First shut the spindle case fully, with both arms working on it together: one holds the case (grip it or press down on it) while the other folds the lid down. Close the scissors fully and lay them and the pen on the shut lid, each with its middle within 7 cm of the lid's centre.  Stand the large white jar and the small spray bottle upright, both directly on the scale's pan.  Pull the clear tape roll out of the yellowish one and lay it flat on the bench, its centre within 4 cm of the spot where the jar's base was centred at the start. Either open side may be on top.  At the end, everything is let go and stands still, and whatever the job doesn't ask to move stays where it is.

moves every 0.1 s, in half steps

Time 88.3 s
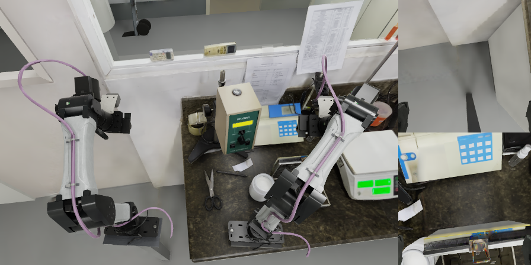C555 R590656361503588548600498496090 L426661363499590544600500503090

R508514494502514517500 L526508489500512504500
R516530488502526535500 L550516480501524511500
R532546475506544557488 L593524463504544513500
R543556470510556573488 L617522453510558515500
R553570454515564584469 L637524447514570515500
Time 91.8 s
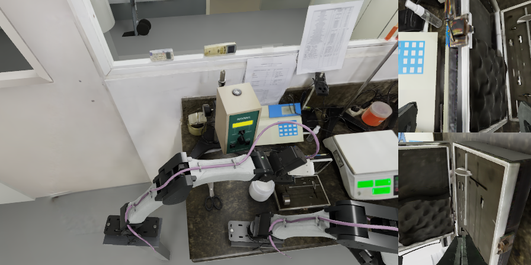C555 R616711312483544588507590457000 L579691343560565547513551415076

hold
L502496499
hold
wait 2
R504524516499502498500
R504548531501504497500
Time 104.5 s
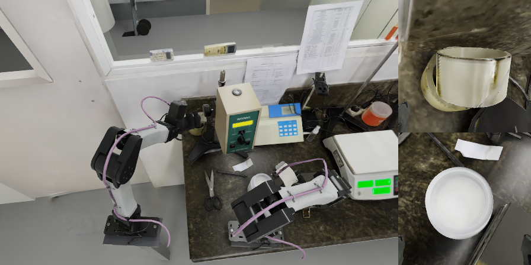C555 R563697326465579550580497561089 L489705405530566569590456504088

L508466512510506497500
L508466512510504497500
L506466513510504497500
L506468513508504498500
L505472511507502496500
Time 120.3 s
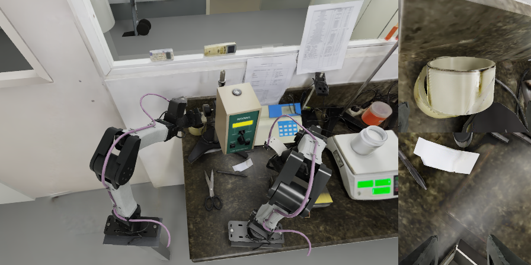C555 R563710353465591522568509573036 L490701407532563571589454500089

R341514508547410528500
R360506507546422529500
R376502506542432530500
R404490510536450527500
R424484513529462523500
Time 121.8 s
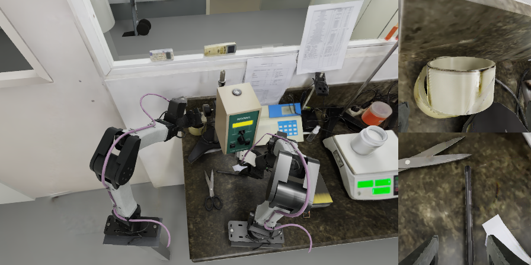C555 R536714348439578513520499598036 L490701407532563571589454500089

R499492507
R502496504
R502498504
hold
hold
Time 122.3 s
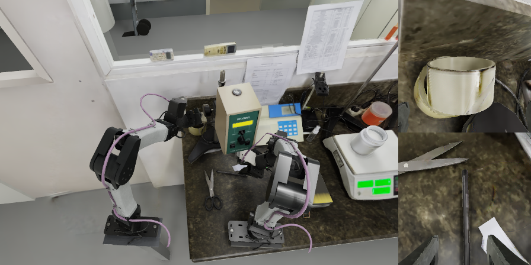C555 R535713349438577515520497598036 L490701407532563571589454500089

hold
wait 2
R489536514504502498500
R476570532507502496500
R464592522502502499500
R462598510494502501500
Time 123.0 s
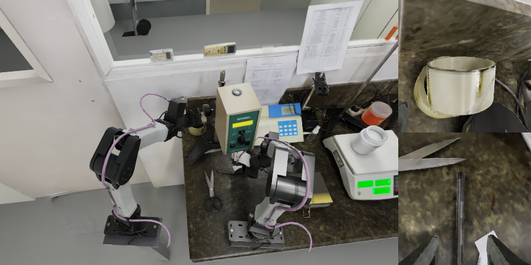C555 R531722351438578514517496599036 L490701407532563571589454500089

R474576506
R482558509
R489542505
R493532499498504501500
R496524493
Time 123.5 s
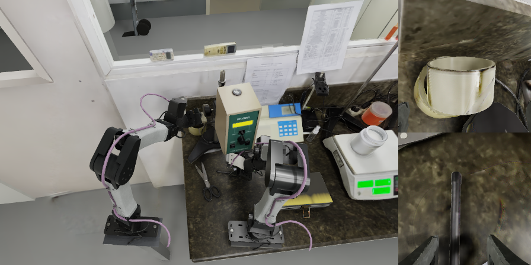C555 R527729353439577515517494598036 L490701407532563571589454500089

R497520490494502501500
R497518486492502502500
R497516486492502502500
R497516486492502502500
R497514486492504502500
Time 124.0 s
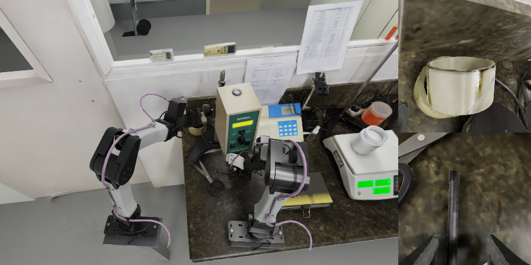C555 R527730353439578515517495598036 L490701407532563571589454500089

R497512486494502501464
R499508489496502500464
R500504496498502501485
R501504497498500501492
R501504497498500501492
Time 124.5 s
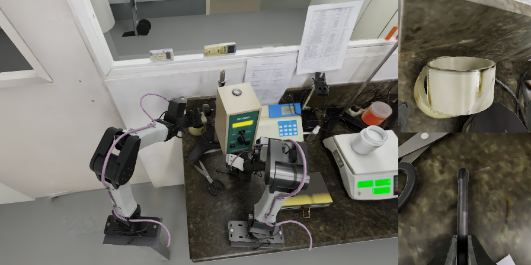C555 R527731352438577514518497598008 L490701407532563571589454500089

R501504497497500499492
R501504497
R501504497
R501504497
R501504497
R501504497
R503504496
R503504496
R503504496
R504476491495502498492
R506448486493504499492
R532432484489528496492
R558422491493550495492
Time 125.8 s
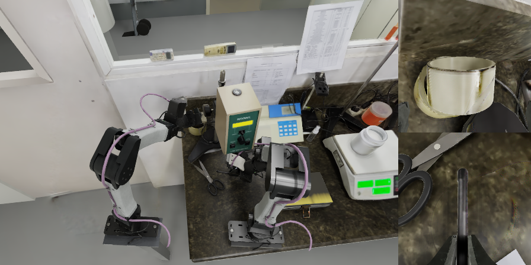C555 R528725351438577516524499597008 L490701407532563571589454500089

R596428490491584491492
R618442477485608492493
R632450468484626495492
R638452472488634495493
R647452472494636496492
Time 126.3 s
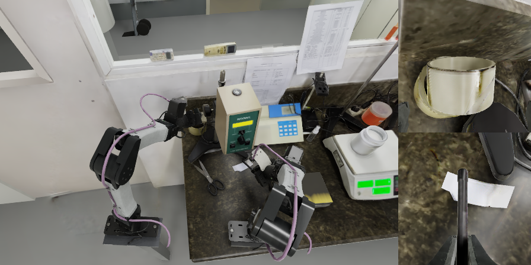C555 R552713349467580550582499557008 L490701407532563571589454500089

R653454471496638497493
R663460459498640496492
R668462452502640495492
R675464442504638491493
R679462438509634487492
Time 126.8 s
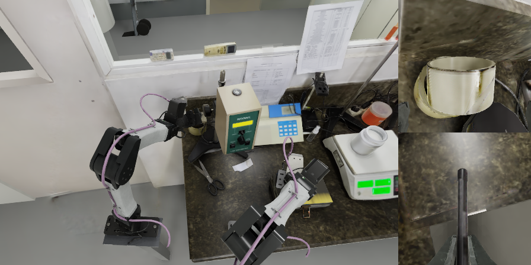C555 R580708343511582556598499482008 L490701407532563571589454500089

R666466435509622487493
R654468437510608484492
R628476447510588484492
R611480458510570479492
R581492475510548479492
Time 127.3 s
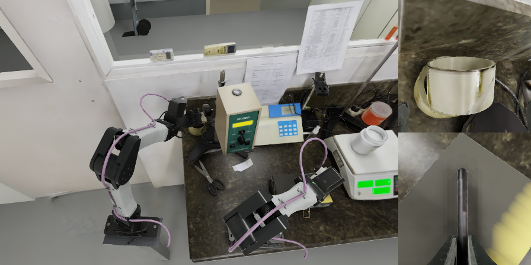C555 R604710331541583538568499427008 L490701407532563571589454500089

R562504485509532478492
R542514490506518481492
R535512494504512482492
R529504495504510485492
R521504492500508491492
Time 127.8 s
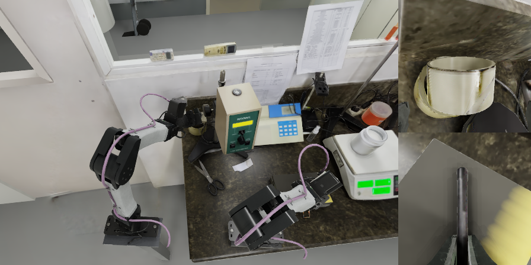C555 R609715330549579536561499421008 L490701407532563571589454500089

R514502488499508494492
R512502487497506495492
R506502486496506496492
R506502486496506496492
R506502486496506496492
R506502486496506496492
R506502486496506496492
R506502486496506496492
R505500493496504497492
R507498501497500499492
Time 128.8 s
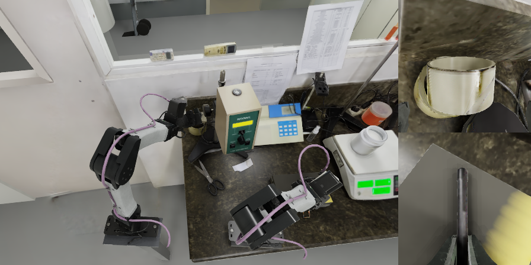C555 R610715330550578537560499420008 L490701407532563571589454500089

R506498499497500499517
R510494497497502499517
R510490497498502496514
R507494492
R506494490496504497500
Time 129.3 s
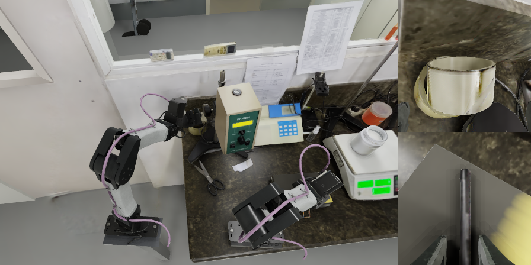C555 R611715331549579538561500421024 L490701407532563571589454500089

R506494490496504497500
R497476486494502501500
R490460480494500505500
R485440479493498504500
R488422481495496498500
R467434501496484496500
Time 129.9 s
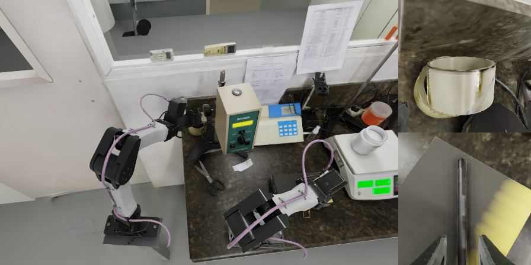C555 R607709328545582534561499421024 L490701407532563571589454500089

R445452516495476494500
R406484536494458496507
R380502551494446496507
R365512556497436495510
R361516558502434495506
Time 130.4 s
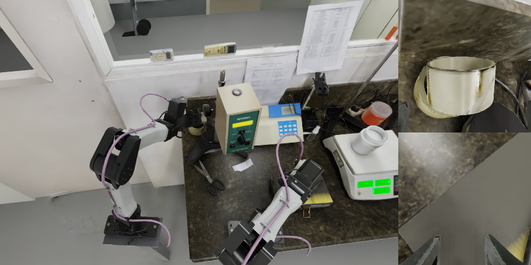C555 R584707337532583545585496447035 L490701407532563571589454500089

R363514553507434496508
R367512551513434498506
R365514547516436501508
R366512549521436501505
R362504551529438504506
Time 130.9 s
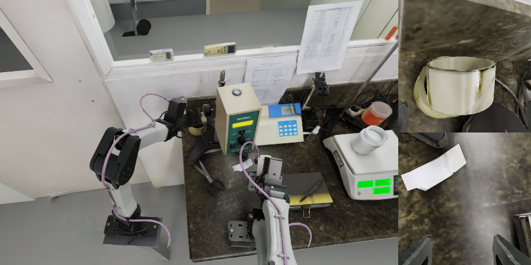C555 R554713343506583555600498492045 L490701407532563571589454500089

R361496553534440505500
R355482550542440508500
R350474548547440510500
R362470537545448513500
R374468529540454513500
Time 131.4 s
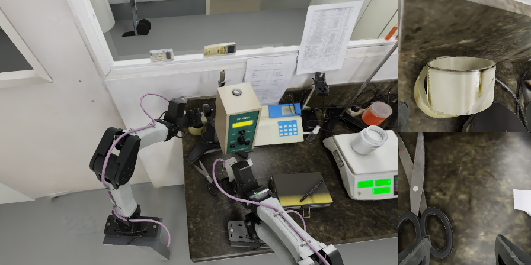C555 R521718343473576559590498544049 L490701407532563571589454500089

R399466521534466514500
R416466515529472514500
R447464520525486514500
R469464522521496514500
R481466525518502513500
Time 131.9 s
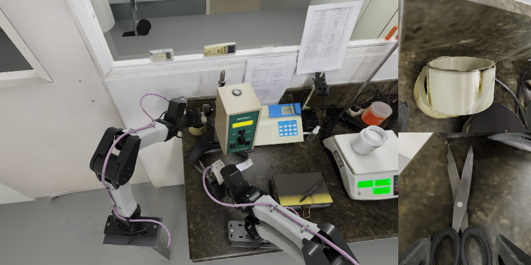C555 R510717342462571559582496558049 L490701407532563571589454500089

R484470521517502512500
R485472519514502511500
R487474518513500509500
R488476517512502510500
R491480513510500506500
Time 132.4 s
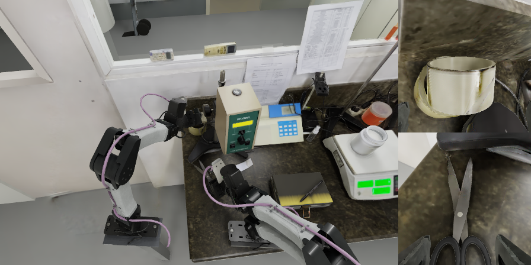C555 R509715343460568562582496557049 L490701407532563571589454500089

R495486507507500505500
R497494504
hold
hold
R501504497
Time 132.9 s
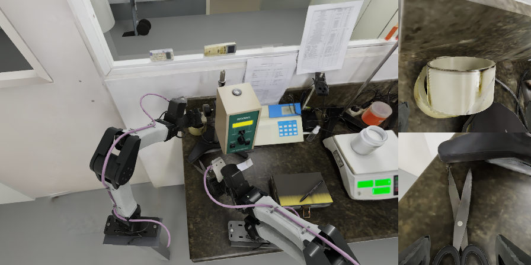C555 R508713344459565564582497557049 L490701407532563571589454500089

R501504497
R501504497
R501504497
hold
R501504497
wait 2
R484496521506500504500
R468490543514498511500
R458496554514498511500
R454492561518498513500
R452490566518498513500
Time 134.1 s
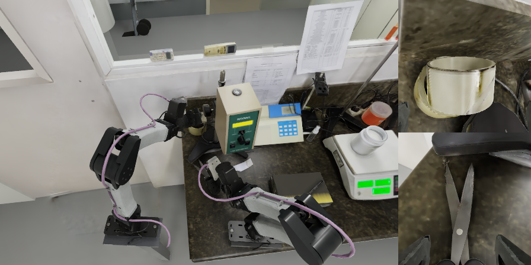C555 R505721348460568562582496557049 L490701407532563571589454500089

R449488572521498514500
R449496568517498512500
R453504563516498510500
R463504552513498509500
R471506541511498508500
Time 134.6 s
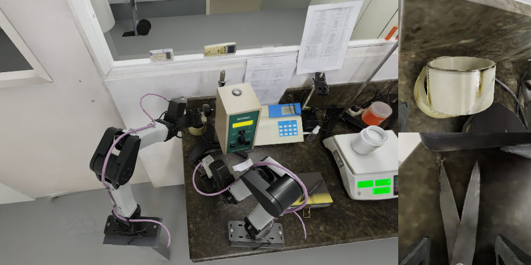C555 R501731354461570560582496557049 L490701407532563571589454500089

R477498534511498508500
R483500524507498505500
R490500516
R496498511
R497500508
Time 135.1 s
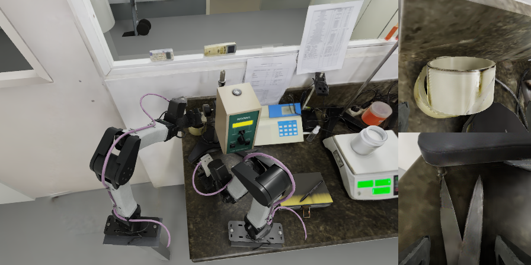C555 R498731357459566562582497558049 L490701407532563571589454500089

R497500508
R497500508
R497500508
R499500507502500499460
R500500504500500500460
R501500502500500500470
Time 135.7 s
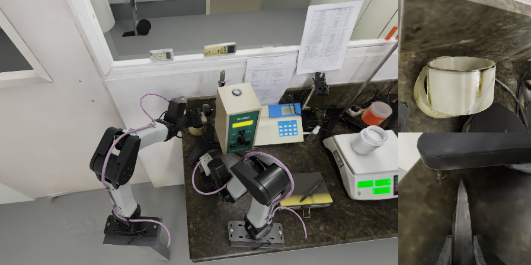C555 R498731358458566562581497558016 L490701407532563571589454500089

R501500502500500500484
R500500500500500500485
R500500500500500500485
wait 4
R516496479498500496490 L505520524499500507500
R531492455496500496490 L512540547500500513500
R539488447492500493490 L521550565500500513500
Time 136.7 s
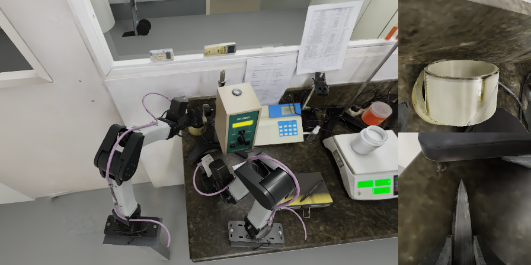C555 R499730356459567562581497558016 L491703409532563570589455500089

R536486451489500492490 L521550565503500510500
R533482468489506492490 L517536552504500507500
R538482472488512490490 L514524542506500504500
R556486479486528489490 L510512533506500504500
R573488486485542487490 L506506526506500504500
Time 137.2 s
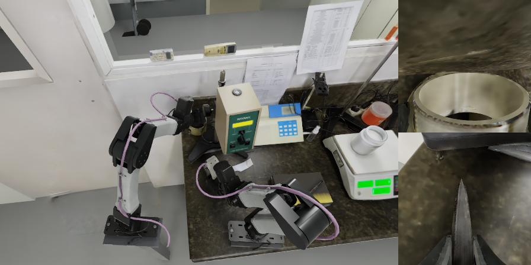C555 R506724350464571561584496554016 L494713418530567569591458501089

R601488492485560487490 L503500519506500504500
R623488495487574487490 L501498515506500504500
R641480497494584492490 L500498513506500504500
R652472496499588494490 L500498513504500504500
R663460499508592498490 L499498512504500504500
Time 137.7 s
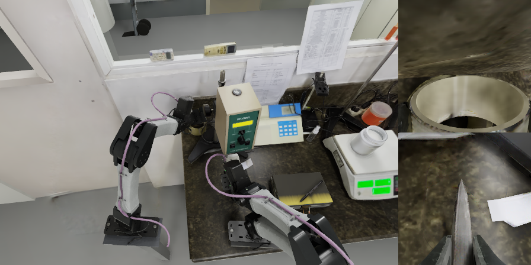C555 R530719351497573568599494512016 L495713419530566569591458501089

R667452499513594500490 L499500512504500504500
R672442499518594500490 L500500509
R670432500522594500490 L501500506
R671438489517592498490 L500498504503500501483
R670444478512592496490 L501498502502500499483
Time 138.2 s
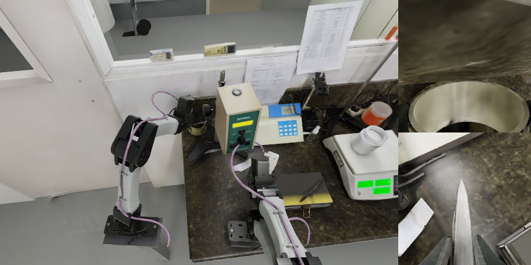C555 R566710351540567563586496450016 L495713420529565570592460500085

R672448473512592496490 L500500500500500500488
R669450472512590496490 L500500500500500500488
R651460472511580495490 L502500499500500500488
R637462474513568491490
R609472486517552489490
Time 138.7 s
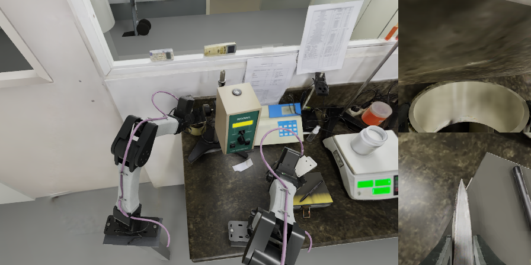C555 R598708342565570529547493412016 L495713420528565570592460500085

R589480494518540487490
R559494502518526487490
R538506505514516488490
R522512505513510489490
R511524499509508491490
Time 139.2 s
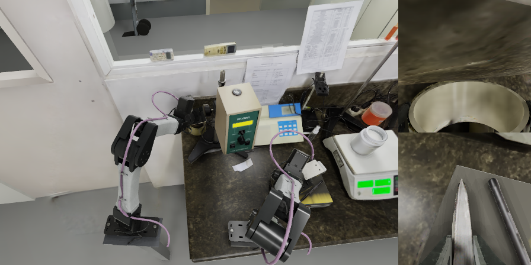C555 R606713340569569523537494407016 L495713420528565570592460500085

R507518496507506492490
R508508498507506492490
R508500498506506495490
R504500496504506496490
R504498494503506496490
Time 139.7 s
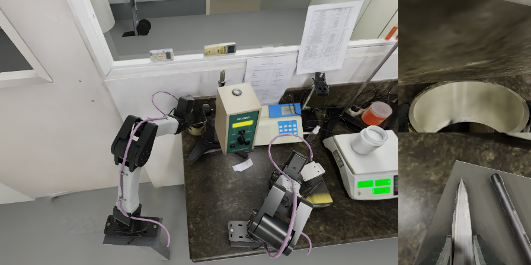C555 R607715341570568523536495407016 L495713420528565570592460500085

R504498494503506496490
R504498494503506496490
R504498494503506496490
R502498495503504496490
R502498495
hold
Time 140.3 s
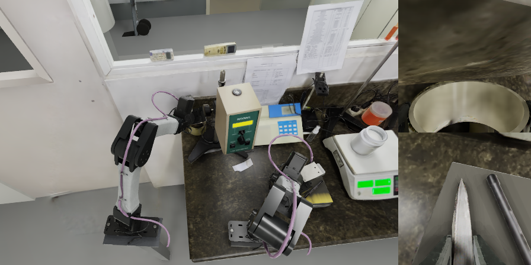C555 R607715340571566523534496406016 L495713420528565570592460500085

hold
hold
hold
hold
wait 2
R500500500500500500517 L497470495498500501490
